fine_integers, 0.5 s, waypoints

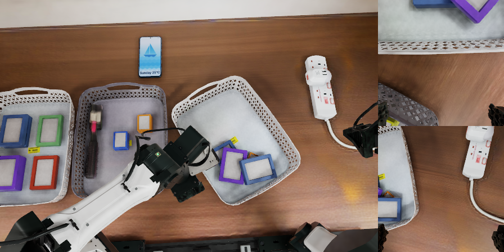R 241 -373 261, 53 23 -82, 24 -96 -11, 88. L 194 33 106, 15 -21 -97, -91 -42 -5, 83. Camera 16 28 905, 36 -1 -93, -4 -100 -1
24095,-37272,26146,-28202,-3028,-8524,8760,19379,3281,10644,25440,-16325,3740,8279

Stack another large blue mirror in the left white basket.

24120,-37259,26153,-28211,-3045,-8540,8760,20358,-13275,8613,23274,-19561,4269,8306
